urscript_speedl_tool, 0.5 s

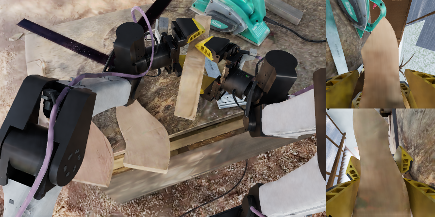R 89 450 376, -78 9 62, -4 98 -19, 85. L 92 451 432, 93 0 37, 0 -100 0, 93. Camera 595, 1 87 48, 100 -1 0

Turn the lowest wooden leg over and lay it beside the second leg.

speedl(in_tool([0.000, 0.000, 0.000, 0.00, 0.00, 0.00]), a=5) # right
rq_move(135) # right
speedl(in_tool([-0.001, -0.001, 0.003, 0.00, 0.00, -0.01]), a=5) # left
rq_move(1) # left
